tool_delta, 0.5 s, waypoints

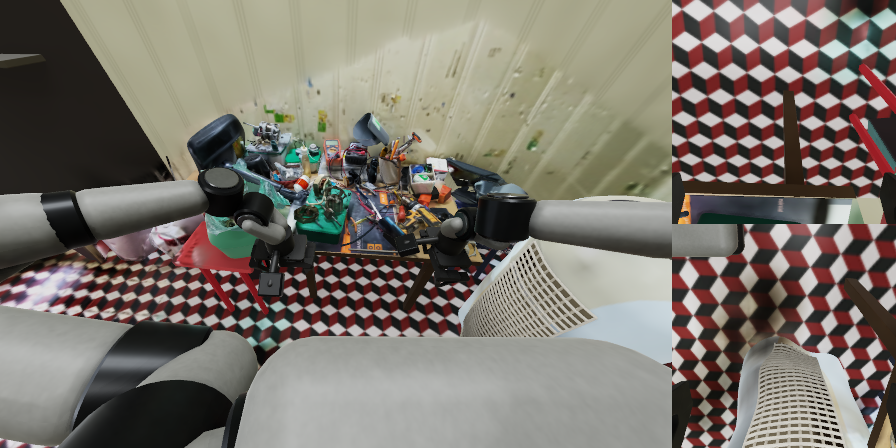R 239 448 288, 0 100 3, -1 -3 100, 90. L -116 444 281, -1 100 2, -100 -1 2, 89. Base. Camera 631, 0 72 70, 100 0 0

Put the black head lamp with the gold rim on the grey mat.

R500500500500500500499 B524504497
